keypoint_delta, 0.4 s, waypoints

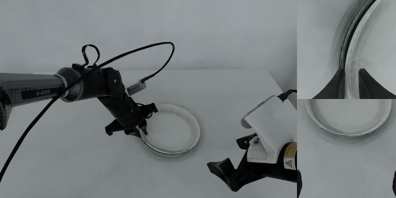R 167 372 210, -37 77 52, 81 -1 59, 87. L -21 467 340, 34 93 11, 89 -36 29, 12. Camera 510, 0 70 71, 100 0 0

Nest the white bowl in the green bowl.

R500500500497500498504500503 L491476493504499499495502498
